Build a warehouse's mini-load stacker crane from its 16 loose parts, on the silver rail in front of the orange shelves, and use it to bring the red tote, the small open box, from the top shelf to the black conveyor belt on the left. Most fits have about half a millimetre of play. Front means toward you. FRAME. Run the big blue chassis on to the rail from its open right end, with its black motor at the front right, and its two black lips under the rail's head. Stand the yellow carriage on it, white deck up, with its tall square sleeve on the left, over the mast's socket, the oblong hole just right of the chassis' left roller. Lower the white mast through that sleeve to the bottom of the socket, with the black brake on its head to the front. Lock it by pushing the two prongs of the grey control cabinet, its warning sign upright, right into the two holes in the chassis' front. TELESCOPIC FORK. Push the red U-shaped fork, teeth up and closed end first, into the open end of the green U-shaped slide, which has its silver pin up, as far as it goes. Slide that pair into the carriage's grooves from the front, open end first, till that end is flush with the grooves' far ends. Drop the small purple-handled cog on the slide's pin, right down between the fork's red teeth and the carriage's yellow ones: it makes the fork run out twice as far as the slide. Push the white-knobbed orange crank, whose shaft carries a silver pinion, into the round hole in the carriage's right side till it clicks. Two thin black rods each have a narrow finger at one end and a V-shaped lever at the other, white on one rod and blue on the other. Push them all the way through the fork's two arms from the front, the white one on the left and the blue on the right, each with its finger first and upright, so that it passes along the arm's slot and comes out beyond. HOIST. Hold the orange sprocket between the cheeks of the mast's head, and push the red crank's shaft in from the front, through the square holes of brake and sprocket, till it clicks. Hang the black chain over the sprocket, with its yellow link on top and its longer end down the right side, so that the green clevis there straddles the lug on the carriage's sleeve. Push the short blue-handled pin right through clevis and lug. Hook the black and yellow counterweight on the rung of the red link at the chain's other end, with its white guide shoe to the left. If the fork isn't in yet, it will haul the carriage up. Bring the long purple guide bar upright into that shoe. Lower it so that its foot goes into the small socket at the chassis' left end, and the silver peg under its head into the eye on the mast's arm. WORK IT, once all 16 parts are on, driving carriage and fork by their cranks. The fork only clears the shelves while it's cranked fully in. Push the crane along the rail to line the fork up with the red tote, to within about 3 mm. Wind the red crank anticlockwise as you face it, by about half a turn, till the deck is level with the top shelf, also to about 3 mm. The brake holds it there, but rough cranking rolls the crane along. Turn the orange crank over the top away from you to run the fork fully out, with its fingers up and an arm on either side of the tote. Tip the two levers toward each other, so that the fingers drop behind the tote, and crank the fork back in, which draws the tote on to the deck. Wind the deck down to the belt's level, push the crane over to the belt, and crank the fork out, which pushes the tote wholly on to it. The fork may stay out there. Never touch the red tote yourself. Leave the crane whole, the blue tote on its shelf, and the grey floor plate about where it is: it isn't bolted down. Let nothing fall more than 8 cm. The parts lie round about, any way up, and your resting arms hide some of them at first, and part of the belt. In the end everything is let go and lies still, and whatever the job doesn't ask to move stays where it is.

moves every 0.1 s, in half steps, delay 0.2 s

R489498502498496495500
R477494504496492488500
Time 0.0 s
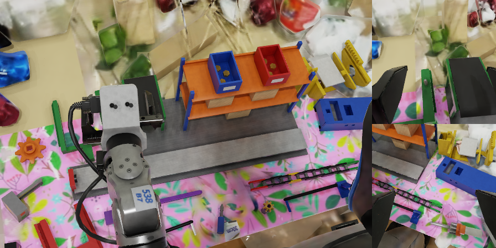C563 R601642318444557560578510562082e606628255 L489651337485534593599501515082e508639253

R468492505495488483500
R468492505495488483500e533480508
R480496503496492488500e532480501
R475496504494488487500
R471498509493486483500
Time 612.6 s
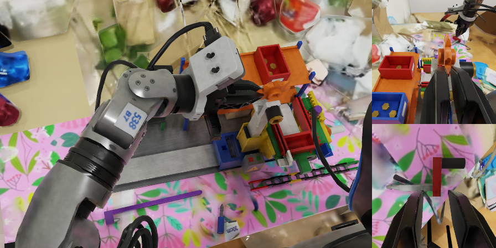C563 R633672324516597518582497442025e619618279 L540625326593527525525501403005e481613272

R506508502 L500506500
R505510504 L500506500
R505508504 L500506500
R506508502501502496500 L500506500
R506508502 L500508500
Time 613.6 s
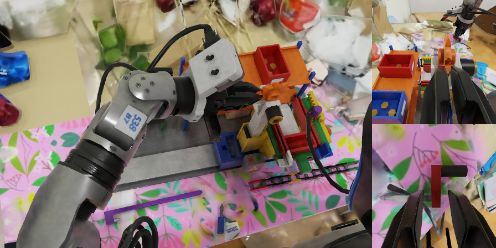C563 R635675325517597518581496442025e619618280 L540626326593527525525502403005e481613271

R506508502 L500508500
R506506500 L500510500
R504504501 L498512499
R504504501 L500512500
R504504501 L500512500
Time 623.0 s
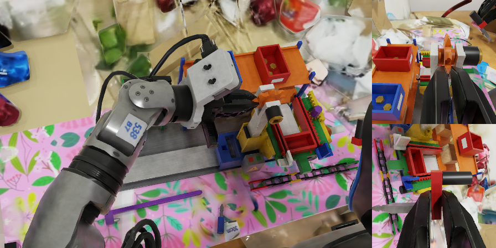C563 R581638315436559549499436576010e628596253 L540631326593528525525501403005e482615271

R469500487505484498491
R474500490504486499491
R479502492503490499491
R481502493503492499491
R480502491503492499491
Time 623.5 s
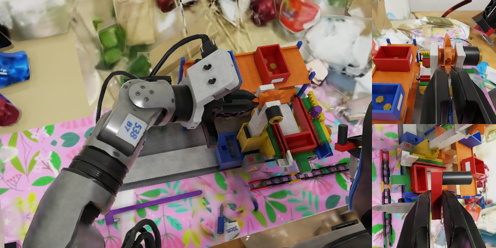C563 R575638313432559543487432572010e629597256 L540631326593528525525501403005e482615271

R481502493503492499491
R483502494502494501491
R485502495500496500491
R486502493500496500491
R488502493500496500491
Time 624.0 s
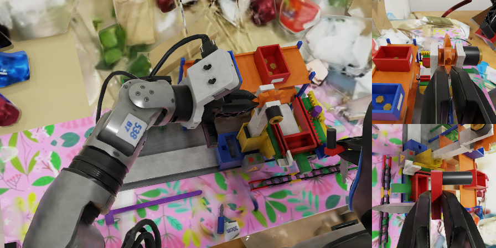C563 R571638312430559540482431570010e629598259 L540631326593528525525501403005e482615271

R488504493500496500491
R489504494500496500491
R489504494500496500491
R489502494
R495500496501492498491
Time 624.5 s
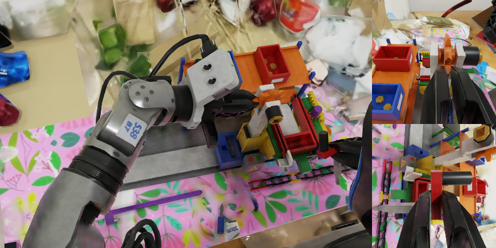C563 R568638311429559538478430568010e629599261 L540631326593528525525501403005e482615271

R501496496501488496491
R507494498503486497491e501498503
R510494502503488497491e500498500
R509492503503488499491
R508494503503490499491
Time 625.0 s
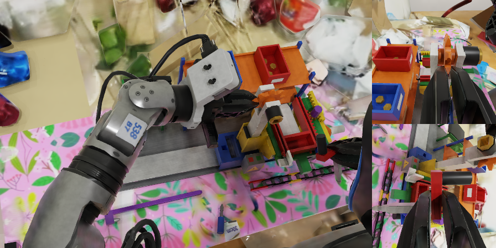C563 R568638311428561533469429563010e629598262 L540631326593528525525501403005e482615271

R506494502
R504496501
hold
hold
hold
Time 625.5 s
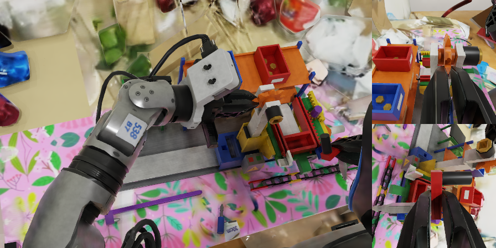C563 R569637311427561530464428560010e630597263 L540631326593528525525501403005e482615271

R508494503501488496491
R513490500505474491491
R515488499509462486491
R515486501511460487491
R514486503513460488491
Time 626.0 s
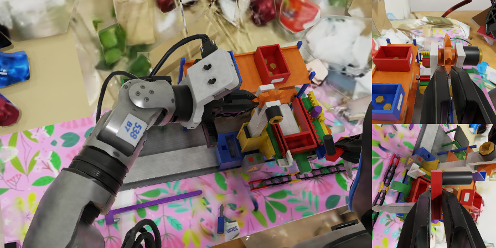C563 R571636311427565522453429553010e630595267 L540631326593528525525501403005e482615271

R513488500510462489491
R513488500510462489491
R513490500511460487491
R511492498509460486491
R514496497510460484491
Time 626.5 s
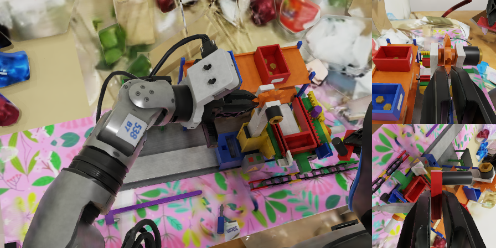C563 R573633312430571505433431527010e630589276 L540631326593528525525501403005e482615271

R512496496509462486491
R512498496509462486491
R512498496510462484491
R514500497510462484491
R515502495508462484491
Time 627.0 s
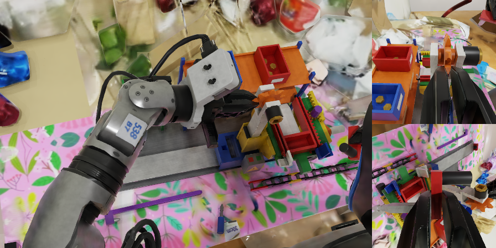C563 R574630312439579491422438495010e627585285 L540631326593528525525501403005e482615271

R515504495506462483491
R517506493505464481491
R516506491505464481491
R512502490504462482491
R509500493505462485491
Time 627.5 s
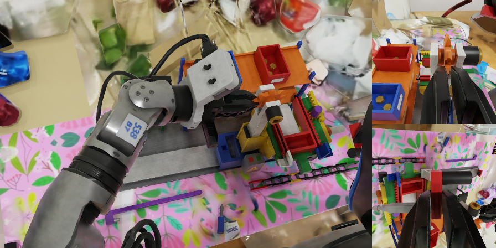C563 R575629311453587482421450464010e623584293 L540631326593528525525501403005e482615271

R509500493505462485491
R508500495506462483491
R506498496508462484491
R506500494507462486491
R511506493507460481491
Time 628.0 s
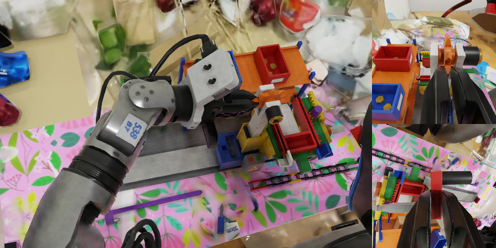C563 R575627311470593478432463437010e618582299 L540631326593528525525501403005e482615271

R522512499508462477491
R516514491504464478491
R514510497508462479491
R507504498511460481491
R506502502513460481491
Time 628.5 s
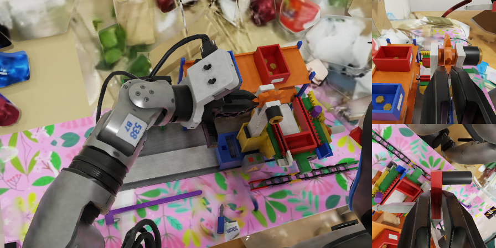C563 R575627309487597478453474416010e612573303 L540631326593528525525501403005e482615271

R502502501512460483491
R501500503512460483491
R501498504514460484491
R498498506514460484491
R499498504514460484491
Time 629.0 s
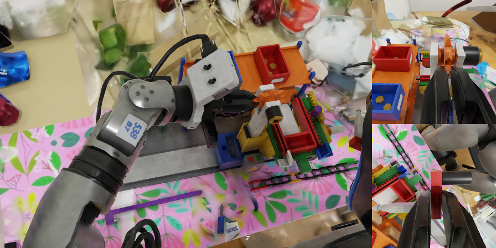C563 R575627308505599486480487403010e606569307 L540631326593528525525501403005e482615271

R496498505514460486491
R496498505516460486491
R494498506516460486491
R484496503513466488491
R474496495510472489491e440456495
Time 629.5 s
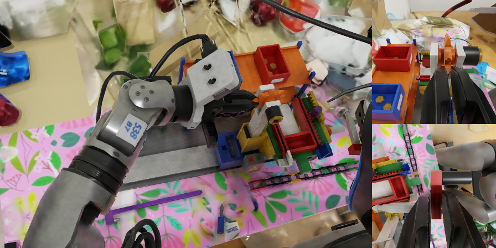C563 R574627308519598500511497401010e598565309 L540631326593528525525501403005e482615271

R475498493507482492491e445454488
R476504491503492497491
R474510489
R467506490
R466504494
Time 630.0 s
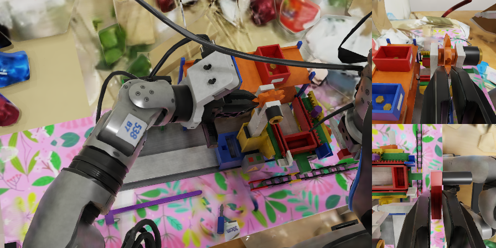C563 R569627305524597507526500404010e587558308 L540631326593528525525501403005e482615271

R468504495e459478485
R469502497e461478484
R473502499
R475504497
R479502499
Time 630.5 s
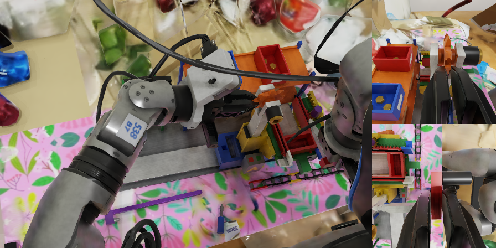C563 R563628303524597507526500404010e579555307 L540631326593528525525501403005e482615271

R478502503
R480502503
R480502503
R482500504
R483500507
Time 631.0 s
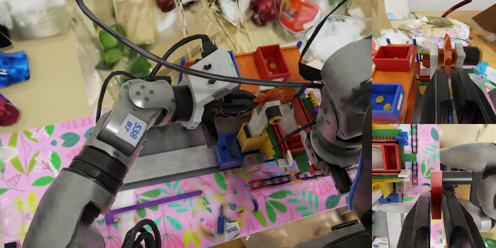C563 R560629301524597506526499403010e575555306 L540631326593528525525501403005e482615271

R483500507
R483500507
R483500505
R485500507506502502491
R485502505
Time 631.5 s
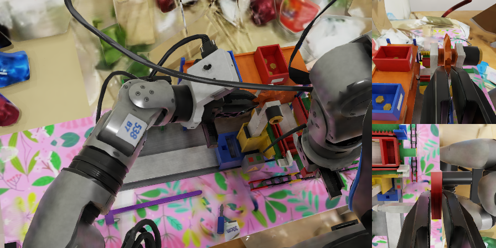C563 R558630300524597506526499403010e572555306 L540631326593528525525501403005e482615271

R483502507
R483500507
R485498512
R490498516
R492498516
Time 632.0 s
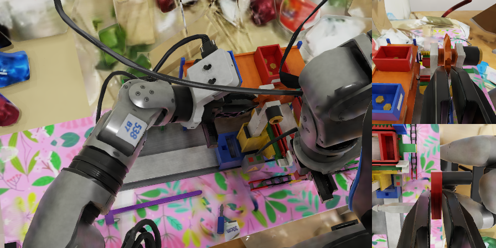C563 R556630300524597506526500403010e570556305 L540631326593528525525501403005e482615271

R493498512
R491496512
R494496511
R494496511
R494496511
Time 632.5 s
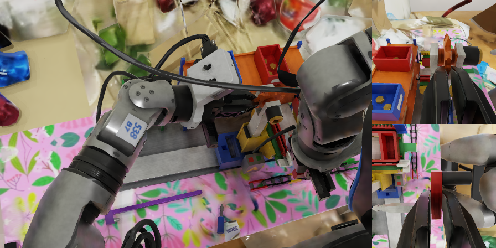C563 R556630301524597506525499403010e570556305 L540631326593528525525501403005e482615271

R494498511
R492498510
R492498510
R492496510
R492496510
R492498510
R494498511
R494498511
R494498511
R494498511
R494498511
R495498509
R495498507
R497498503
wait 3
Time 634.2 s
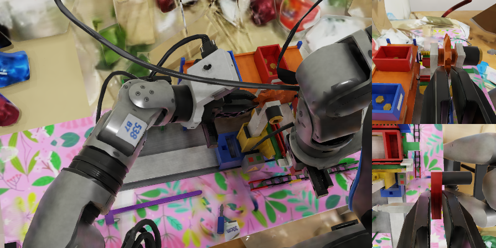C563 R555630302524597507525501403010e570556305 L540631326593528525525501403005e482615271

R497500501
R496502501
R496502501499502502491
R496502501
R494504500499502504491
R494504500
R496504501
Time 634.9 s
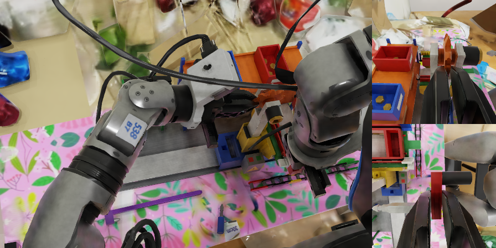C563 R554630302523597507524502403010e569556305 L540631326593528525525501403005e482615271

R499502504
R498502506
R498502506
R498500506
R499500504
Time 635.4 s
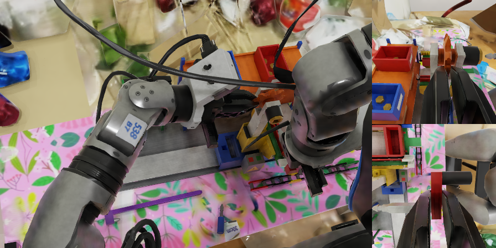C563 R553631302522597507524502403010e569556306 L540631326593528525525501403005e482615271

hold
hold
hold
hold
R499500502 L500498500
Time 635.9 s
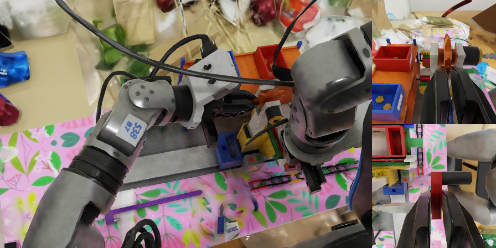C563 R553631303522597507524502403010e569557306 L540631326593528525525501403005e482615271

R499498504
R498498506
R498500506
R498500506
R498500506
R498498506
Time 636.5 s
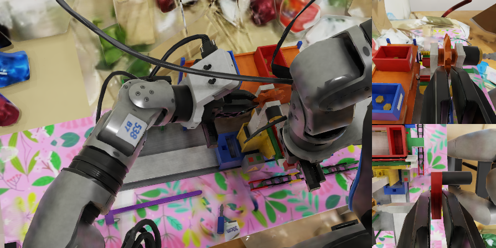C563 R553631304522597507524501403010e569557306 L540631326593528525525501403005e482615271

R500500506
R499500508
R497500509
R496498511
R496498511
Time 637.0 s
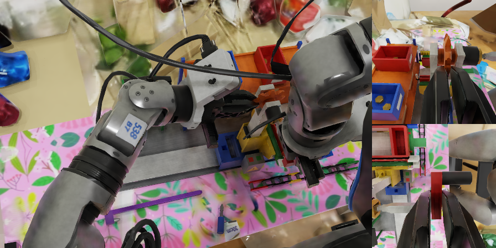C563 R553631305522597507524501403010e570558307 L540631326593528524525501403005e482615271

R496498511e498494495
R497500509e496494494
R498500512
R498500512
R498500512
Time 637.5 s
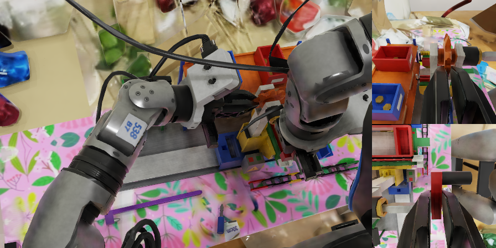C563 R552631307522597506524501403010e570558307 L540631326593528524525501403005e482615271

R498500512
R498500512
R496500511
R496500511
R495500513
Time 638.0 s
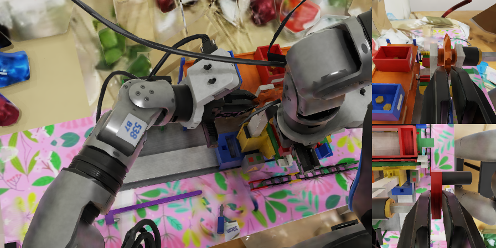C563 R552631309523597506524500403010e570558307 L540631326593528525525501403005e482615271

R500500500500500500491
L500500500
R502500494
hold
hold
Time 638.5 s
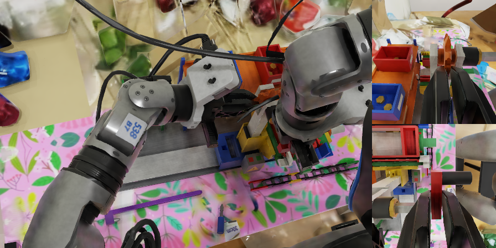C563 R552631309523597506524501403010e570559308 L540631326593528524525501403005e482615271

hold
R500500500
R499500502
R498500506
R498500506
R497500509
R497502509e494494494
R496502511e494494494
R498502512
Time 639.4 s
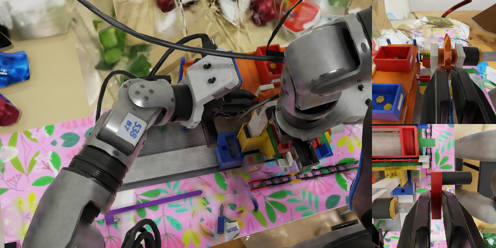C563 R552631310523597505524499403010e570559308 L540631326593528524525501403005e482615271

R498500512
R498502512
R498502512
R498502512
R498500512
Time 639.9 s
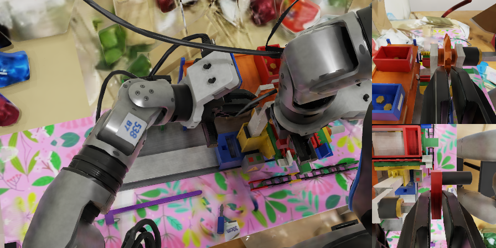C563 R551631311523597505524499403010e569558307 L540631326593528524525501403005e482615271

R498502510
R497502509
R496502511
R498500512
R498502512
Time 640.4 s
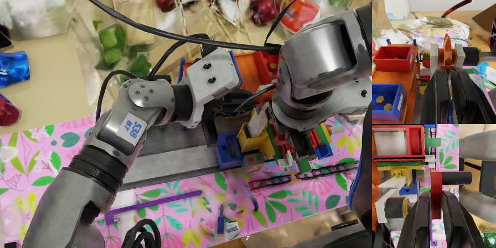C563 R551631313523597505524499403010e569558307 L540631326593528524525501403005e482615271

R499502508
R499502508
R500502506
R500502506
R500502506
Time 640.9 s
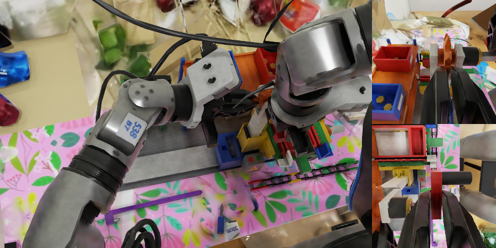C563 R551631313523597505524499403010e569559307 L540631326593528524525501403005e482615271

R498502506
R498502506
R498502506
R501502504
R501502504
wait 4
R499500504503500499491
R499500504504500499491
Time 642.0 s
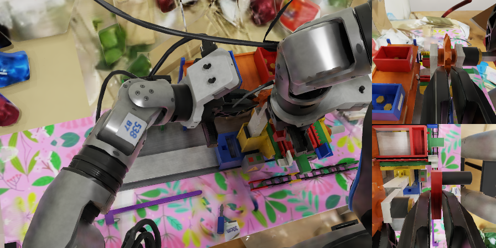C563 R550631314523597505524500403010e569559307 L540631326593528524525501403005e482615271

R499500504
R499500504
R499498504
R499498504
hold
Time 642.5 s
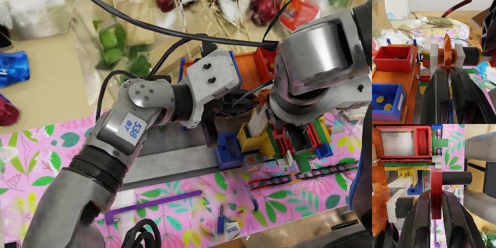C563 R550631315523597507524502403010e569559307 L540631326593528525525501403005e482615271

hold
hold
hold
R500500500500500500514
R501500498500500500506
hold
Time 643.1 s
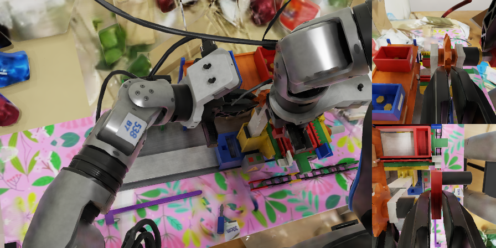C563 R550631315523597507524501403012e569559307 L540631326593528525525501403005e482615271

hold
R501500496
R499500496
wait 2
R497488497
R495476496
R493474495
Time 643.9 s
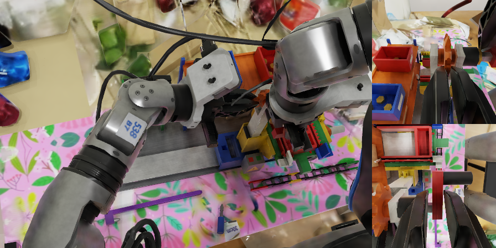C563 R550631315523597507524502403015e569558307 L540631326593528525525501403005e482615271

R494480498
R492480497507494511500
R488476493511486521500
R487484483514486526484
R487496476512488526484
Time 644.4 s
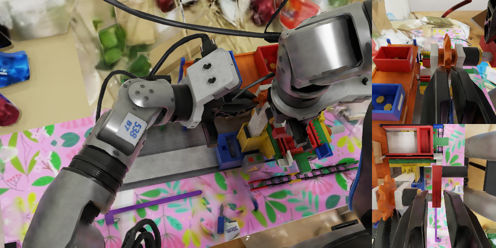C563 R549625315518598512526507404015e571556305 L540631326593528525525501403005e482615271

R489502477509492522500
R492506480508496518500
R495508485509498516500
R498510487508502513500
R500510489509504512500
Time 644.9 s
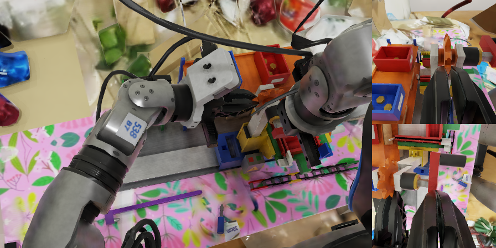C563 R547625312501597522530521407000e577553304 L540631326593528524525501403005e482615271

R500510489507504511500
R501508492504502508500
R503508492502502505500
R504510495503504503500
R505512493503504503500
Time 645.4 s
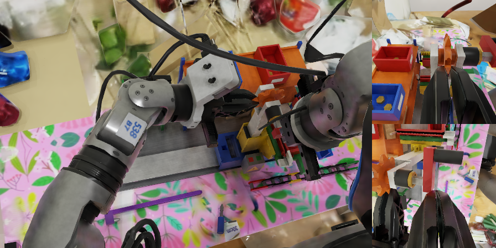C563 R547626311494596528527529408000e578552304 L540631326593528524525501403005e482615271

R505512493502504505500
R505514493502504505500
R506514494503504503500
R506514494503504503500
R506512494
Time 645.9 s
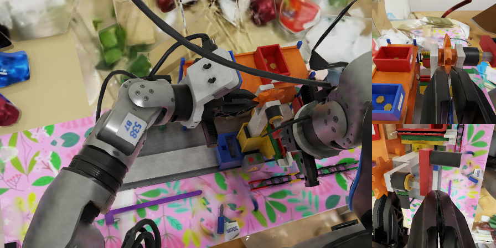C563 R547628311491594533523534409000e578553304 L540631326593528524525501403005e482615271

R505508493
R504504495
R504504495
R504504495
R504504495
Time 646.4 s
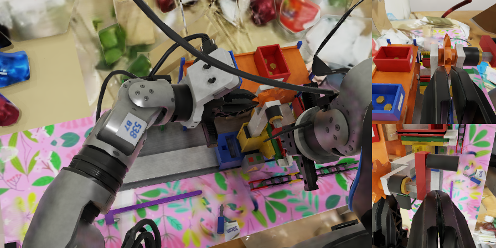C563 R548630310490594534522535409000e577553305 L540631326593528524525501403005e482615271

R504502495
R504502495
R504502495
R501502496
R501502496
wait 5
R501504503
R501506504
R497504508
R496500511
